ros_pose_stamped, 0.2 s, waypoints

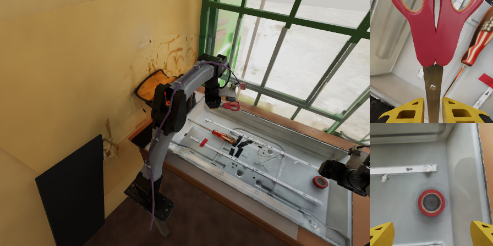R 399 -312 142, 58 -3 -81, -4 -100 1, 66. L 462 209 176, 24 -13 -96, -87 -47 -15, 12. Camera -119 4 722, 56 36 -75, 54 -84 0
right_pose: {position: {x: 0.3992, y: -0.3115, z: 0.1418}, orientation: {x: 0.952, y: -0.015, z: 0.305, w: 0.011}}
right_gripper: {position: 0.0658}
left_pose: {position: {x: 0.4622, y: 0.2090, z: 0.1755}, orientation: {x: -0.847, y: 0.513, z: -0.138, w: 0.006}}
left_gripper: {position: 0.0119}

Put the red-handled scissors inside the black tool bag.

right_pose: {position: {x: 0.3993, y: -0.3111, z: 0.1415}, orientation: {x: 0.953, y: -0.018, z: 0.304, w: 0.013}}
right_gripper: {position: 0.0665}
left_pose: {position: {x: 0.4634, y: 0.2439, z: 0.1874}, orientation: {x: -0.885, y: 0.440, z: -0.149, w: 0.015}}
left_gripper: {position: 0.0000}
